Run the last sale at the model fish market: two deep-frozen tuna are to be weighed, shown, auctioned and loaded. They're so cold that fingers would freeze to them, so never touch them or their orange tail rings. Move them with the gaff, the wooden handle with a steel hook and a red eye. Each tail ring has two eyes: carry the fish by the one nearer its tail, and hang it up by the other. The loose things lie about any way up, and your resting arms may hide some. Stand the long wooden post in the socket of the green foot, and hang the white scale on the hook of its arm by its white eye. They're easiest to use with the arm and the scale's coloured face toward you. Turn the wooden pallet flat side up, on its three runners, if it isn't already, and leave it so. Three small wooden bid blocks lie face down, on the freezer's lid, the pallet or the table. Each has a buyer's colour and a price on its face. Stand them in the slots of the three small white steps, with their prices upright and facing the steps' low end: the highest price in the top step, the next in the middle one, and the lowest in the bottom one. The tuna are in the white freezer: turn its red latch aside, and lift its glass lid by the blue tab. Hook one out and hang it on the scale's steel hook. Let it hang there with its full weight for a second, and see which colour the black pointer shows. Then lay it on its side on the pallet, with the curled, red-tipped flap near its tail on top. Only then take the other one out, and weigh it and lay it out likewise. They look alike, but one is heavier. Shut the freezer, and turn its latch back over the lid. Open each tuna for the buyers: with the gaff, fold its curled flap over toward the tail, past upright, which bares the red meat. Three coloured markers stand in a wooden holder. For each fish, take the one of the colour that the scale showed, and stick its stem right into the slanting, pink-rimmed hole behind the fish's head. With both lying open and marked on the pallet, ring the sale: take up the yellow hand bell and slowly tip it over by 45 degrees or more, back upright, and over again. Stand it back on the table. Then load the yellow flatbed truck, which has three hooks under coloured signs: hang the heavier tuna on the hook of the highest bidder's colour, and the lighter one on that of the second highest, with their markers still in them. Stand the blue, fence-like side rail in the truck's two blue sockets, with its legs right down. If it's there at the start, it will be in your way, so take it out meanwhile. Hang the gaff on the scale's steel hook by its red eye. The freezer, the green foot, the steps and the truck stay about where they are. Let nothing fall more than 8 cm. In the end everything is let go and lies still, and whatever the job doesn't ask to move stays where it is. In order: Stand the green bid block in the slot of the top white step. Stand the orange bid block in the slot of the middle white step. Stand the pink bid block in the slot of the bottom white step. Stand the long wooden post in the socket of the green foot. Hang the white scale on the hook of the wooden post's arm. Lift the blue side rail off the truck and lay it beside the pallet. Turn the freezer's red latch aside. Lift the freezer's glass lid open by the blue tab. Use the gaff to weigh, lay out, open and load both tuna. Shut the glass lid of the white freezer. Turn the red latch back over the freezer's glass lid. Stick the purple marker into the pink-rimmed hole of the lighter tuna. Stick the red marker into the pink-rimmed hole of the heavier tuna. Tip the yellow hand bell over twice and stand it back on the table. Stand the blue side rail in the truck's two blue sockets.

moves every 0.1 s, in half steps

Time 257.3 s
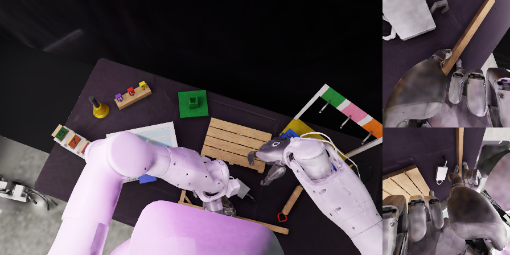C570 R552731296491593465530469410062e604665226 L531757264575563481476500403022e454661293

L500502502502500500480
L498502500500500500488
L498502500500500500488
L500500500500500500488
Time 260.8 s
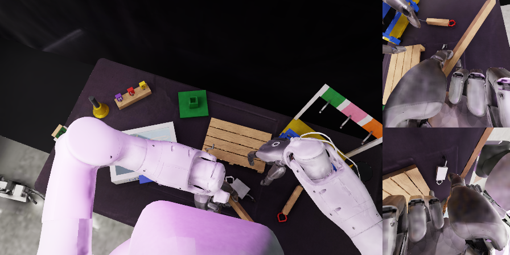C570 R552731296491593465530469410062e604665226 L530740277583546467444571457016e440650296

L501496504e498500500
hold
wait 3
L501498506503500497490e494502499
L501490522508500490490e479504499
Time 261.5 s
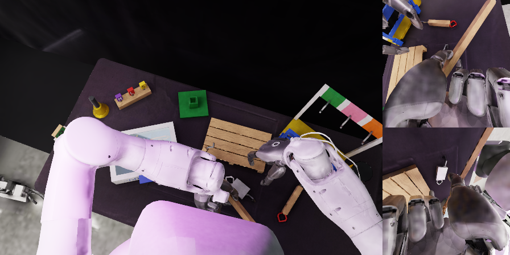C570 R552731296491593465530469410062e604665226 L530739278584544468446574459016e437651296

L499480546514500482490e458508498
L494472567521500474490e441512494
L487466581526498471490e428514491
L476460588530498472490e422514484
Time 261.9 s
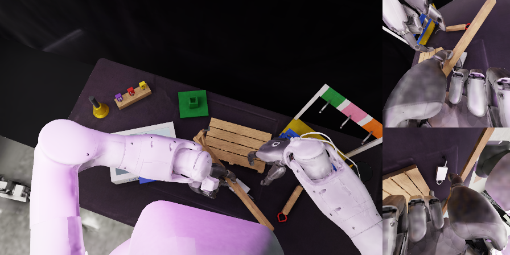C570 R552731296491593465530469410062e604665226 L528732293591532475462589474016e425653294

L464458591533498474490e419512478
L454458589533498476490e422510474
L449460580535498481490e427508472
L452466565530498487490e440504473
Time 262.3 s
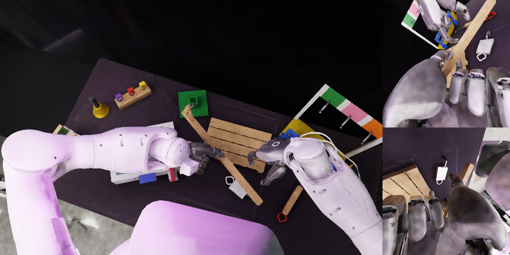C570 R552731296491593465530469410062e604665226 L518723311596522483477597498016e409655289

L460474549522498490490e456502478
L474486529513498495490e474502486
L490496509e490500494
hold
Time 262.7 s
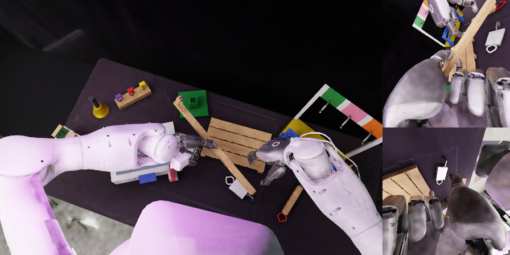C570 R552731296491593465530469410062e604665226 L514720316597521485480598506016e404655286

hold
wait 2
L500498502502502500490e500500500
L502494510508504500490e500500500
L503488520514506499490e500500500
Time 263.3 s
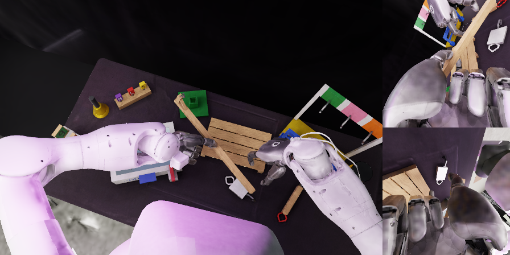C570 R552731296491593465530469410062e604665226 L514719318597521484481598511016e404655286

L504482526520508499490e500500500
L504478532529510499490e500500500
L503474538533514498490e500502500
L502472543535514500490e500502500
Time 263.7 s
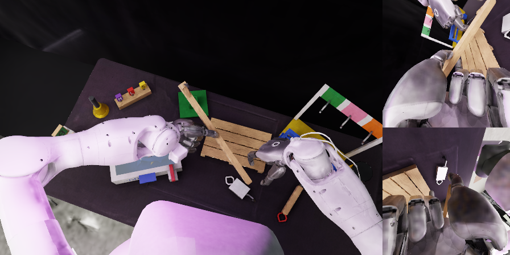C570 R552731296491593465530469410062e604665226 L515714325595524481483593534016e404655286

L499470546540514503490e500502500
L498468550543516506490e500504500
L494468553545516508490e500504500
L490470552546516510490e500502500
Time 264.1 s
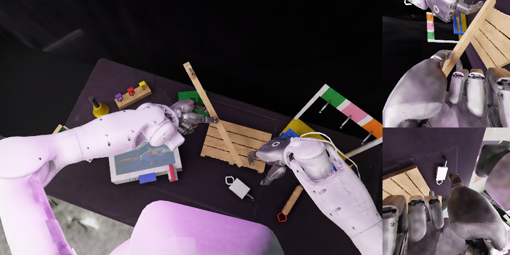C570 R552731296491593465530469410062e604665226 L514708335592534480485578561016e404656286

L486470553544516512490e500502500
L482472554545516514490e500504500
L478474555545514518490e500504500
L476476555542510521490e500502500
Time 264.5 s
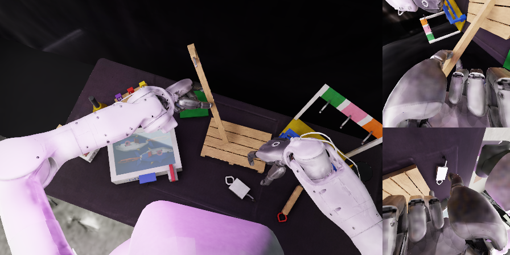C570 R552731296491593465530469410062e604665226 L510701348584553485486547587016e404656286

L474480554540508521490e500502500
L471482550538508520490e500502498
L469482549532506521490e500502498
L468484547530504522490e500502500
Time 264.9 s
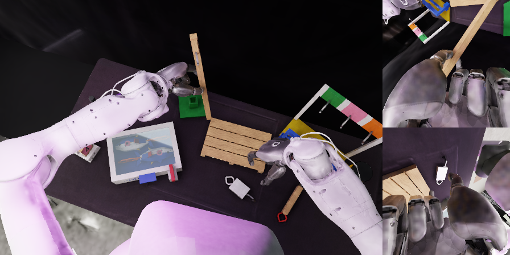C570 R552731296491593465530469410062e604665226 L504697357575566496486522597016e404657286

L471486542526502521490e500502500
L473488535521502518490e500502500
L478492528517500512490e500502498
L482494521513500509490e500502498
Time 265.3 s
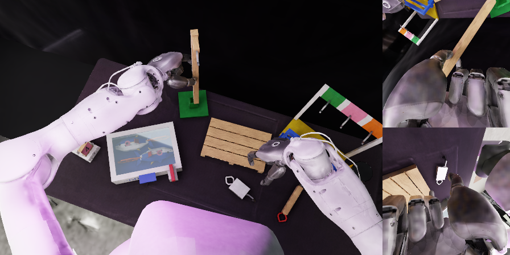C570 R552731296491593465530469410062e604665226 L498695366565576508486502599016e404657286

L489496513506500507490e500500500
L495498505e500500500
L499500502
hold
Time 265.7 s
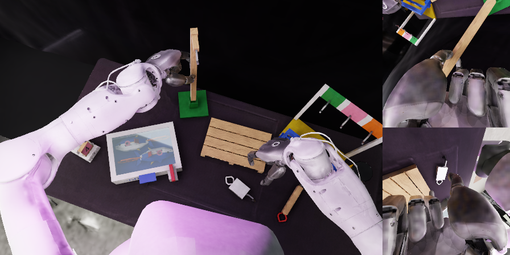C570 R552731296491593465530469410062e604665226 L497694367564577509486500599016e404657286

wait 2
L500504500
L500506502
L501506504
L500506502
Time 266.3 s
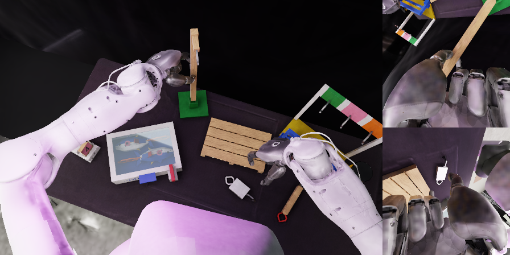C570 R552731296491593465530469410062e604665226 L497695367563577509486500599016e404658286

L500508502
L501508504
L500504502
L500504502
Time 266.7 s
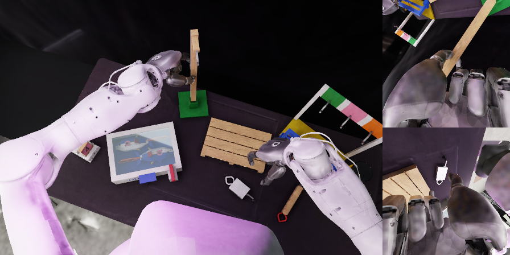C570 R552731296491593465530469410062e604665226 L497697368563577509486500599016e404658286

L500506502
L500504502
L500502500
Le500490502
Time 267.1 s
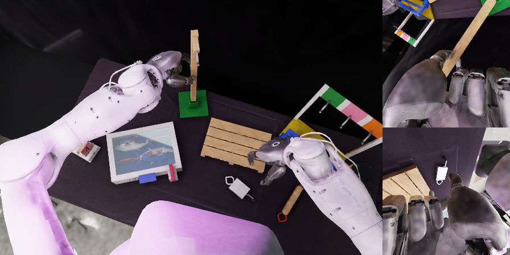C570 R552731296491593465530469410062e604665226 L497697368563577509486500599016e405659286

Le500490502
hold
hold
hold
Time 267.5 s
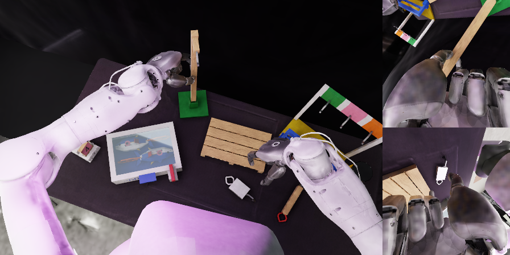C570 R552731296491593465530469410062e604665226 L497697368563577509486500599016e405657286

hold
hold
hold
hold
L502510501
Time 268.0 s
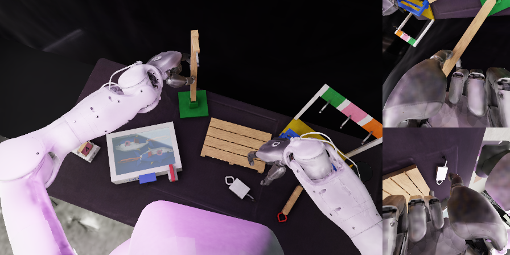C570 R552731296491593465530469410062e604665226 L497698368563577509486500599016e405657286

L502518501
L502520500
L502518500
L502512500
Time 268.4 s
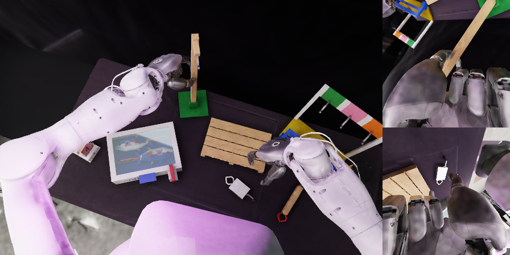C570 R552731296491593465530469410062e604665226 L498701368563577509486500599016e406659286

L500510500
L500512500
L500514500
L500512500
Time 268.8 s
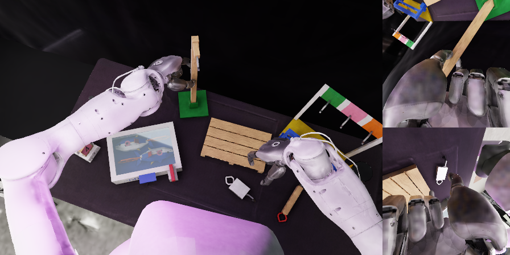C570 R552731296491593465530469410062e604665226 L498704368563577509486500599016e406660286

L500510500
L502510500
L502506500
L500506500
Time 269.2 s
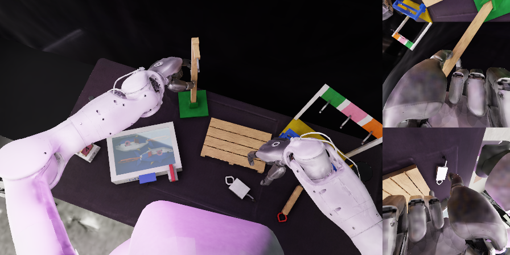C570 R552731296491593465530469410062e604665226 L498705368563577509486500599016e406660286

L500508500
L500508500
L500508500
L500508500
